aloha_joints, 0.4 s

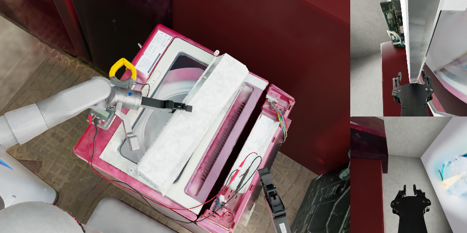R joints -22 36 37 -126 -26 -46 5, 359 -230 407, 59 70 40, -40 -18 90, 25. L joints -40 37 57 -77 56 -37 3, 510 27 54, 38 -87 -30, 2 33 -94, 70. Camera 180 -137 1134, 26 16 -95, 49 -87 -1
[-0.694, 0.648, 1.003, -1.336, 0.974, -0.639, 0.058, 0.99, -0.389, 0.634, 0.639, -2.192, -0.461, -0.802, 0.091, 0.36]

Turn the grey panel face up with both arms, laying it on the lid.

[-0.664, 0.737, 0.990, -1.384, 0.966, -0.662, 0.090, 1.00, -0.389, 0.634, 0.639, -2.192, -0.461, -0.802, 0.091, 0.37]
